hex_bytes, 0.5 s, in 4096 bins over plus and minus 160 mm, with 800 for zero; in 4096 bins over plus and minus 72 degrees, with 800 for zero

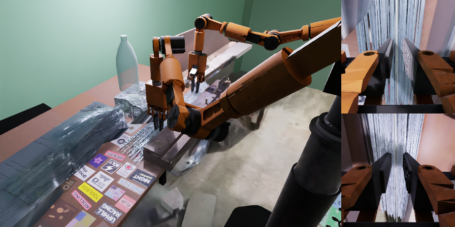R 128 526 1012, -1 100 1, -87 -1 49, 16. L -46 528 695, 0 100 1, 87 0 -49, 13. Camera 550, 0 56 83, 100 0 0

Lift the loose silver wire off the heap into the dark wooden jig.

800800800800800800BFB81880E8087FC80980DFFF
